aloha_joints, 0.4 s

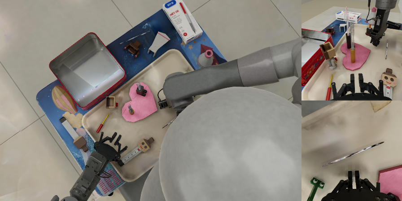R joints 20 28 -78 -86 -64 -5 64, 216 -91 8, 1 1 -100, 33 94 1, 6. L joints -9 45 81 -61 -31 -47 -14, 227 120 67, 38 -86 -35, -91 -41 0, 9. Camera 107 74 1241, 13 -9 -99, -59 -81 0
[-0.163, 0.782, 1.414, -1.073, -0.547, -0.818, -0.239, 0.13, 0.351, 0.486, -1.358, -1.504, -1.113, -0.092, 1.125, 0.08]

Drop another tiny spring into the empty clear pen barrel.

[-0.163, 0.782, 1.414, -1.073, -0.547, -0.818, -0.239, 0.12, 0.353, 0.483, -1.357, -1.496, -1.107, -0.097, 1.133, 0.00]
